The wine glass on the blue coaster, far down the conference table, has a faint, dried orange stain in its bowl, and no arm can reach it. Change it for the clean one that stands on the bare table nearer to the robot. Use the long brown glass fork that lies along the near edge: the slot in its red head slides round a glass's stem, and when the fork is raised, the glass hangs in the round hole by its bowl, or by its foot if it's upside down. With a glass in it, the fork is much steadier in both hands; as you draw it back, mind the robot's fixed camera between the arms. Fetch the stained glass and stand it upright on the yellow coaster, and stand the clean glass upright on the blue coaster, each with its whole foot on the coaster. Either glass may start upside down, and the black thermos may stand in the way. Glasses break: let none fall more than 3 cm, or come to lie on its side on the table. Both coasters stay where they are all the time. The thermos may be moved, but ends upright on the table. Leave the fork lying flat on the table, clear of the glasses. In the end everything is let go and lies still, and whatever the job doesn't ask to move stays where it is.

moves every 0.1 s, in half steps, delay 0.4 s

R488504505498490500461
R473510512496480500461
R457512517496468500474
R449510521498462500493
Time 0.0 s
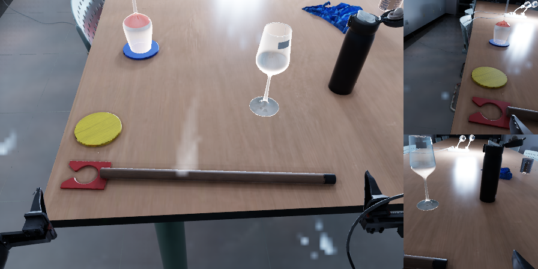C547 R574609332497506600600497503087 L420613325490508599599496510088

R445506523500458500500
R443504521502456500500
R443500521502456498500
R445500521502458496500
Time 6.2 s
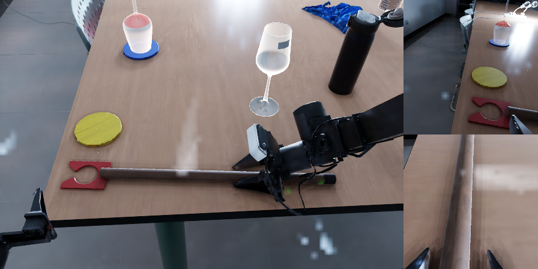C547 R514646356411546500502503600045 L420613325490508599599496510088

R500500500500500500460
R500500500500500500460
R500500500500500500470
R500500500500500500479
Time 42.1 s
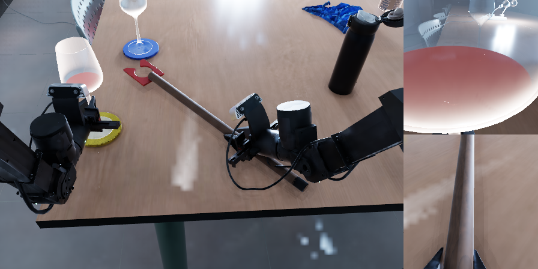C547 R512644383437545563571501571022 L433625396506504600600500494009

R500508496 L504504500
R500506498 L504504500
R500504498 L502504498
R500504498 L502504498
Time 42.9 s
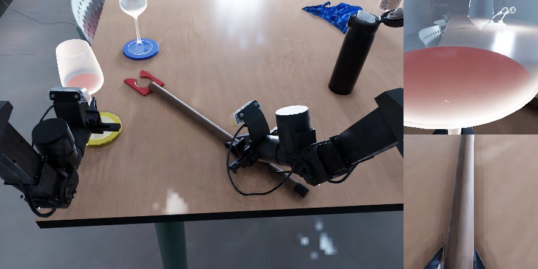C547 R512646381437548561570503571022 L433625396506498600600500494009

L504502498
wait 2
R500500500500500500524 L500502500500500498540
R500500500500500500524 L500502500500500498540
R500500500500500500520 L498500500500498500531
L498496502500498500511
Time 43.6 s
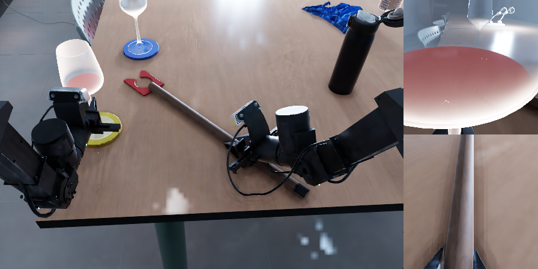C547 R512646381437548561570503571022 L433625396506498600600500494009

L498496502
L498494502
L498492502
L500494500
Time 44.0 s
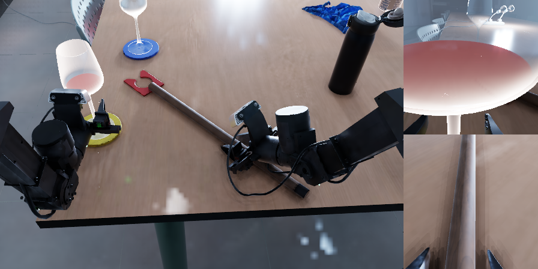C547 R512646381436548560570503572045 L433627396507500600600500493047

R502484500 L499490476
R502468500 L497484454
R502446500 L496476436
R504436500 L494474430
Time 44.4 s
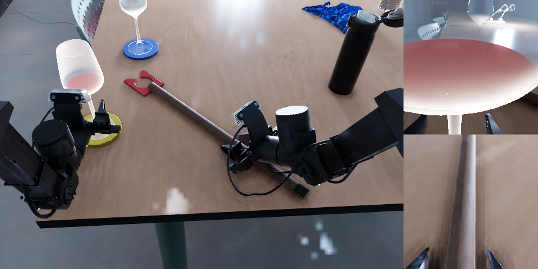C547 R512646381436548560570503572045 L433626396506500600600500494047

R504444498 L496478438
R513454487 L496474442
R519462479 L495472444
R521464479 L495472448
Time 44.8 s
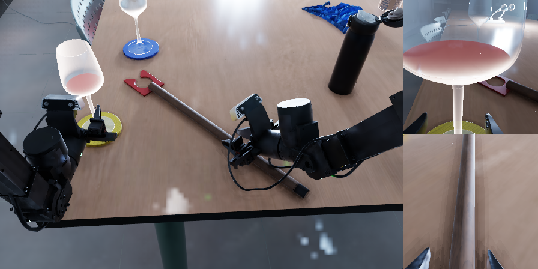C547 R512638381436548561570503571045 L433623385506500600600500494047

R515472483 L497482458
R511482483 L498486468
R511486485 L497490476
R511488487 L497492480
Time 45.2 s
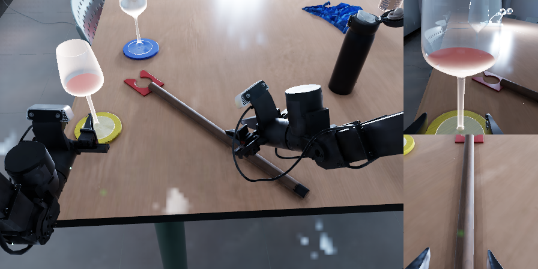C547 R515630379437547561570502571045 L432618374506499600600500494047

R509490489 L499496484
R507492488 L499496486
R505492490 L499498488
R505490490 L499498488
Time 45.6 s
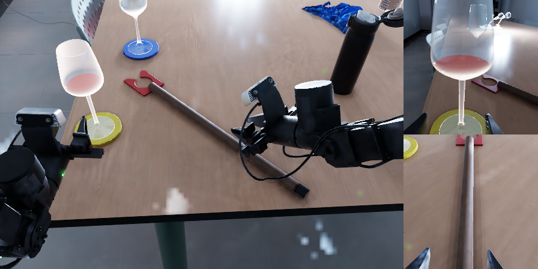C547 R517627377437548561570502571045 L432614369506498600600500494047

R505490490 L499498486
R504494492 L499500490
R502496496 L498504496
L498506500
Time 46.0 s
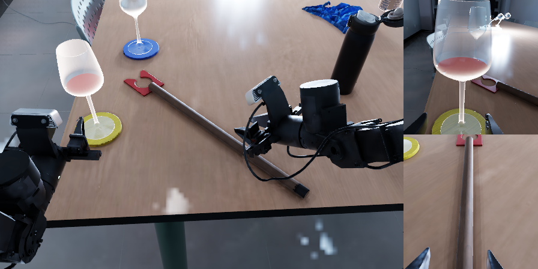C547 R518625375437548561570502571045 L432612367506498600600500494047

R500498496 L500506500
R500498496 L500506500
R498498498 L498504500
R498498498 L498504500
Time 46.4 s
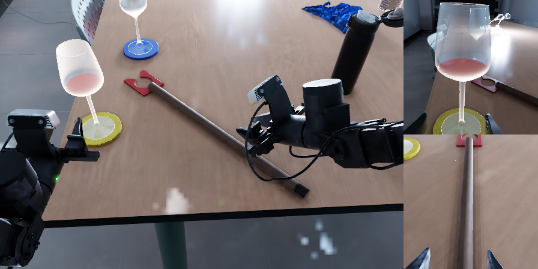C547 R519625375437548561570503571045 L431611366506498600600500494047

L500504500
hold
hold
hold
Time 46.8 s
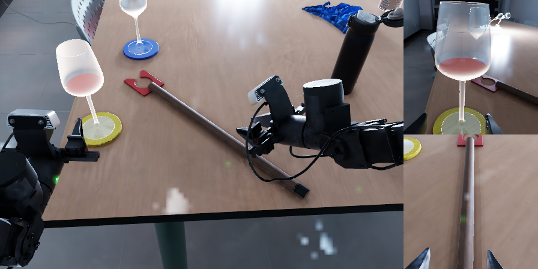C547 R519625375436548561570503571045 L431612366506499600600500494047

hold
hold
hold
hold
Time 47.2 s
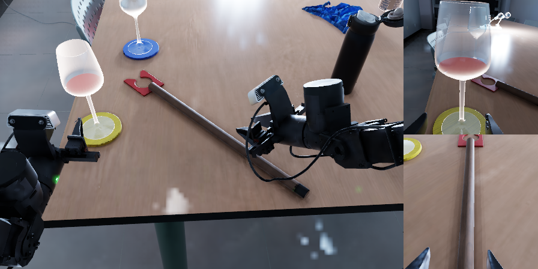C547 R519625374436548561570503571045 L431612366506499600600500494047

hold
hold
hold
hold
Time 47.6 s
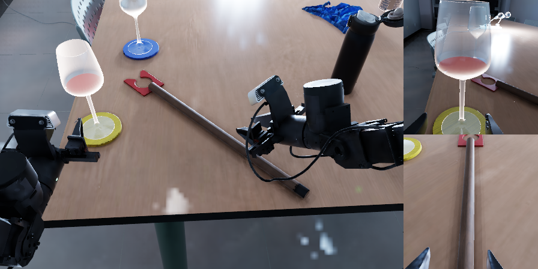C547 R519625374436548561570503571045 L431612366506499600600500494047

hold
hold
hold
hold
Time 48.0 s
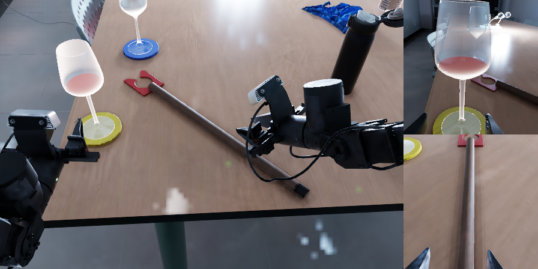C547 R519625374436548561570503571045 L431612366506499600600500494047

done
